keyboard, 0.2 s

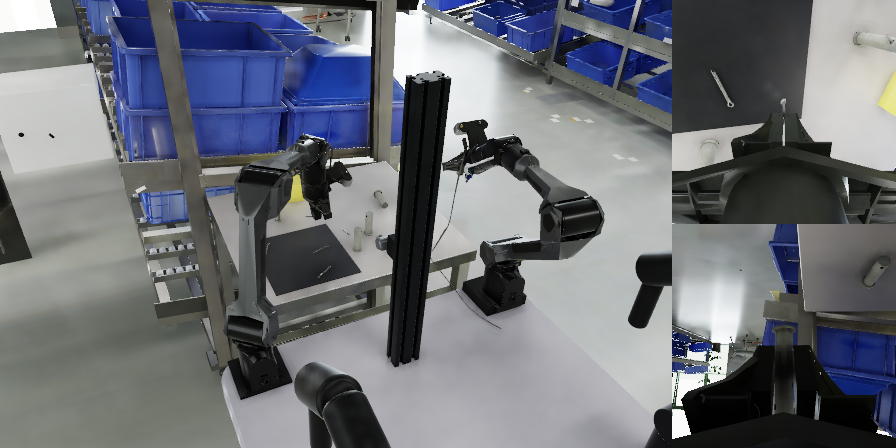R 323 681 1263, -18 60 78, -97 4 -25, 13. L -53 793 1218, 1 97 26, -41 -24 88, 2. Camera 870, 0 56 83, 100 0 0

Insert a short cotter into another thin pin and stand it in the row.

R> x13 L> a12 f1 s29 k2 e13 j2 x1
